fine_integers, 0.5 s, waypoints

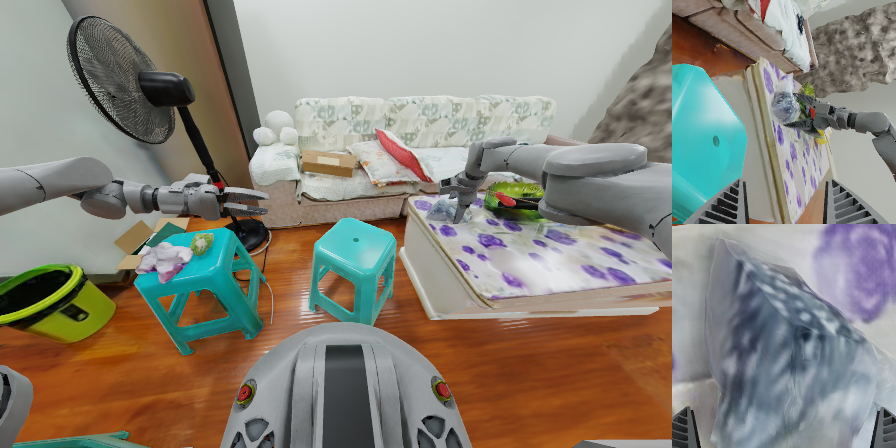R 744 -520 506, 39 -25 -89, 89 -13 43, 119. L 530 237 677, 27 -93 -24, -18 -29 94, 52. Base. Camera 41 21 982, 79 -1 -62, -1 -100 0
74441,-51955,50631,20597,17063,2019,11874,53012,23711,67744,18300,293,3832,5243,0,0,0

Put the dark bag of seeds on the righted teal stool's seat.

74464,-51674,49708,20591,17064,2032,7658,52983,23717,67828,18301,286,3841,5436,0,1,-1
